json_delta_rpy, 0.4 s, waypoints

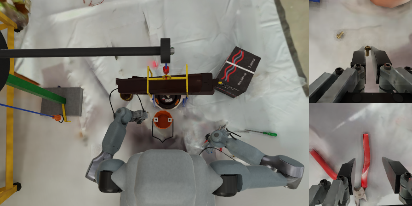R 153 -289 86, 0 0 -100, 66 75 0, 40. L 309 166 52, 5 -33 -94, -98 -17 1, 9. Camera 127 -7 1591, 19 7 -98, 1 -100 -6

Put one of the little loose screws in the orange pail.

{"right": {"position": {"x": 0.2, "y": 0.0, "z": 0.1}}, "left": {"position": {"x": -3.1, "y": -58.3, "z": 116.8}, "rotation": {"roll": -1.8, "pitch": -0.7, "yaw": -5.0}, "grip": 0.00}}
